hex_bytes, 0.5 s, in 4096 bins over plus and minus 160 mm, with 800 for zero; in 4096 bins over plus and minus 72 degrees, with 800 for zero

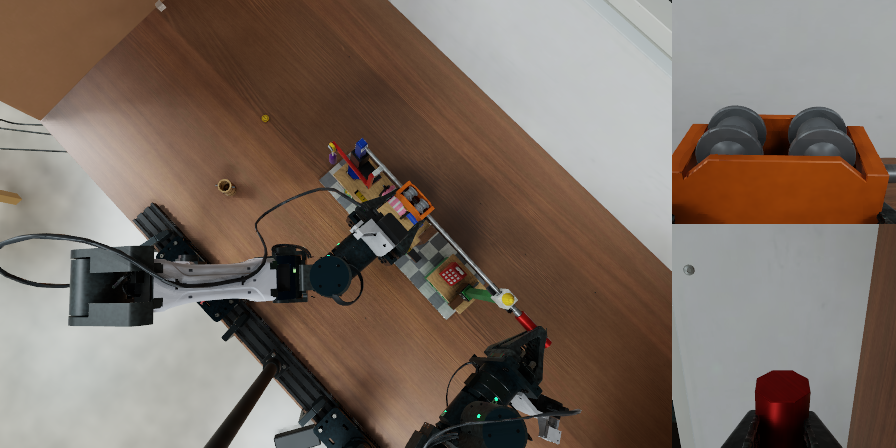R 301 634 -106, 72 27 64, -19 96 -18, 16. L 113 651 97, 75 3 66, 66 -1 -75, 61. Camera 911, -1 99 11, 100 1 0

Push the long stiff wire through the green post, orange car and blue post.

6B282D7F87F17757FCDBC7FD804803800800800C79
